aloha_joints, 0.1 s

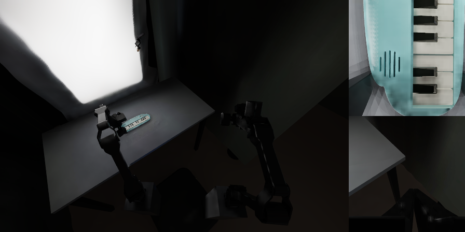R joints -1 70 75 -44 0 1, 353 -256 280, 77 -1 -64, -2 -100 -1, 0. L joints 33 135 112 -65 21 84, 420 452 19, 21 -28 -94, -78 -62 1, 78. Camera -112 38 863, 62 4 -78, 5 -100 -1
[0.578, 2.358, 1.950, -1.134, 0.361, 1.470, 0.90, -0.019, 1.219, 1.302, -0.773, -0.006, 0.010, 0.00]

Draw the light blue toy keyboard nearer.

[0.581, 2.302, 1.857, -1.102, 0.362, 1.485, 0.43, -0.019, 1.219, 1.302, -0.773, -0.006, 0.010, 0.00]
